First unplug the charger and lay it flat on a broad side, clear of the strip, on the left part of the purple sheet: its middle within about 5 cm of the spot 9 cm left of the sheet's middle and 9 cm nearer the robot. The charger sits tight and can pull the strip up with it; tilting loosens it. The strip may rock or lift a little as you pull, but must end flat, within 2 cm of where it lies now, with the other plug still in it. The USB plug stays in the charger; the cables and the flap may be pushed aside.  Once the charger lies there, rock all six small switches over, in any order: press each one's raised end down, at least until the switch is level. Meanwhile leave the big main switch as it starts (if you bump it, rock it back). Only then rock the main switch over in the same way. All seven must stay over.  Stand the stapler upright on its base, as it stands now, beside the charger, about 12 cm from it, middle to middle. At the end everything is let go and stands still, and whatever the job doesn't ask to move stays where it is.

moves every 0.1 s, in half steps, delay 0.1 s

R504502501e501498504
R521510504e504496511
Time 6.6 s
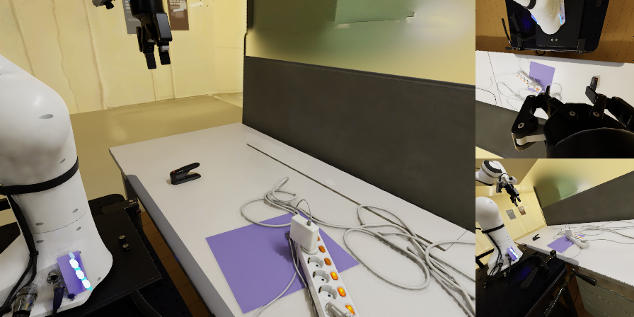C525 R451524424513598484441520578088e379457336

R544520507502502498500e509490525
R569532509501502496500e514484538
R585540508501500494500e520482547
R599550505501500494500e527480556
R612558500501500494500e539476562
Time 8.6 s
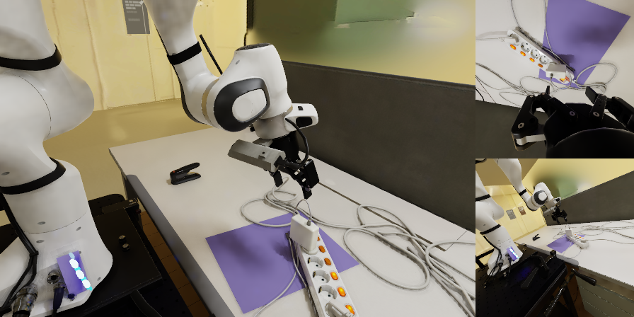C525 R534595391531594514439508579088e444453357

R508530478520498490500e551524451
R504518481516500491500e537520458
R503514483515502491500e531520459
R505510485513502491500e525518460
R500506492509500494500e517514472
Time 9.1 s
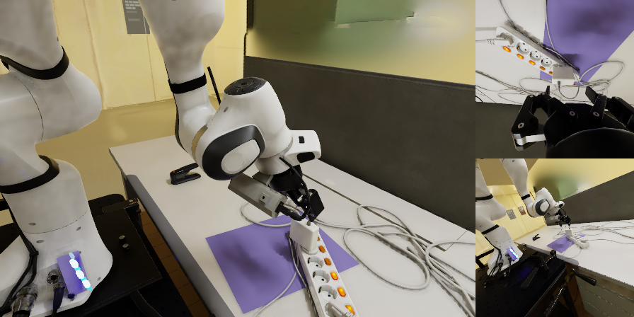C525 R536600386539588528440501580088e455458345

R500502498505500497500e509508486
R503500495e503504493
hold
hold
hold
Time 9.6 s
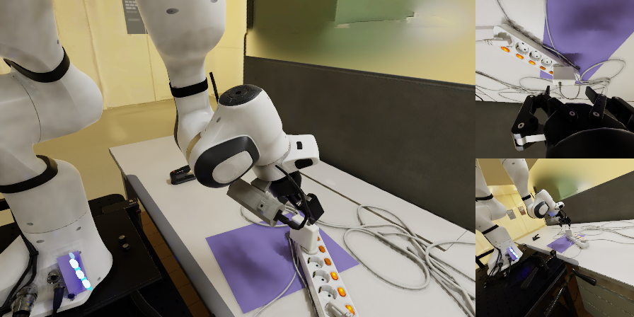C525 R536601385540587530440500580088e458460342

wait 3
R502514500
R506528501
R513546505
R518550507
R520548508
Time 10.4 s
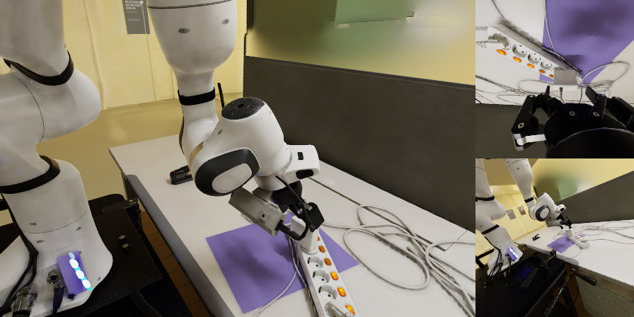C525 R538609386540587530440500580088e464464343

R518542509
R516530509
R514522507
R509512504
R504508501
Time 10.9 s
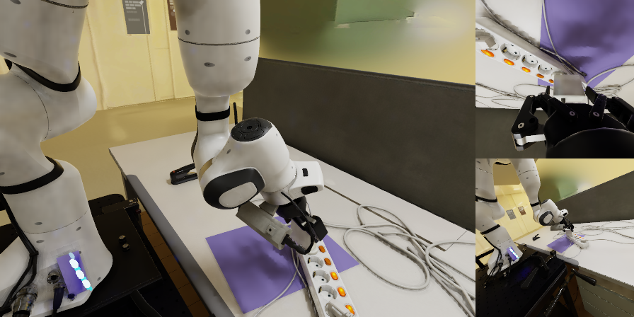C525 R541616388540587530440500580088e472471345

R502502502500500500460
R502500500500500500460
R502500500500500500460
R500500500500498500460
R500500500500500500460
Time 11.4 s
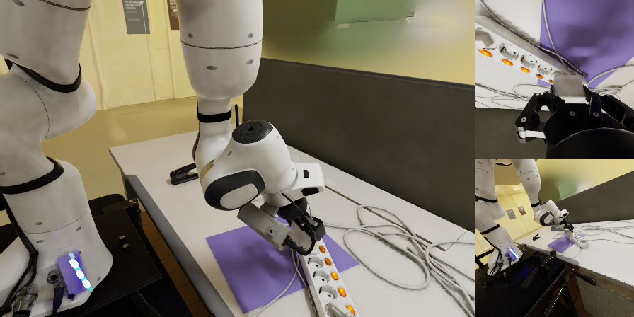C525 R541617388540587530439500580071e473472345

R502500500500500500460
R502500500500500500460
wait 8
R499498494513500502490
R500494490523500502490
R499492486527498501490
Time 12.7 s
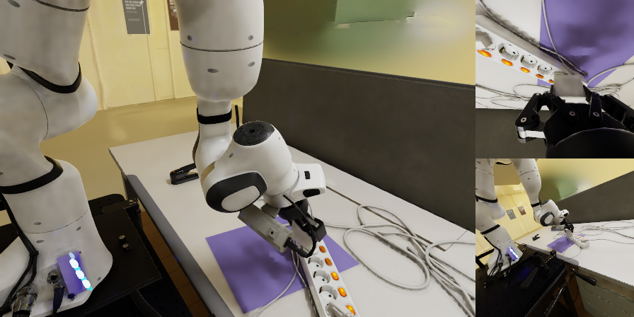C525 R542616387540584537439494579071e472474338

R498494488523500502490
R497494496517500503490
R496492501513500504490
R496490503507500503490
R497486505
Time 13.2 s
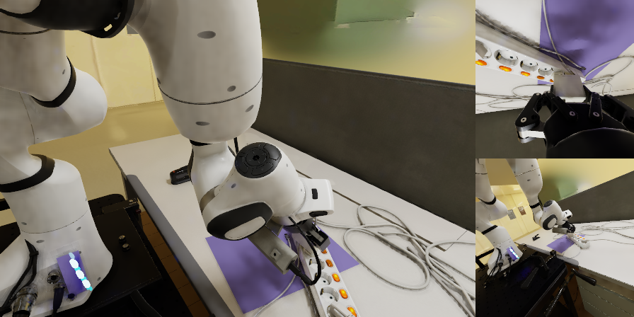C525 R542614384539578548440483578071e470479319

R495484507496500501490
R495478507494500499490
R494470509490500500490
R496464509490500500490
R496458509488500500490
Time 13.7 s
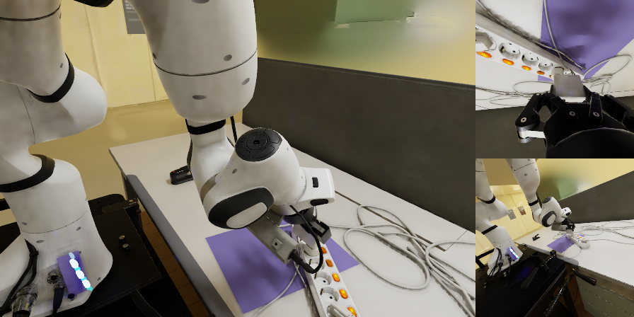C525 R542609385539581543439488578071e467474324

R494454509486502501490
R491472508490502500490
R494490509
R494504501
Re499504486
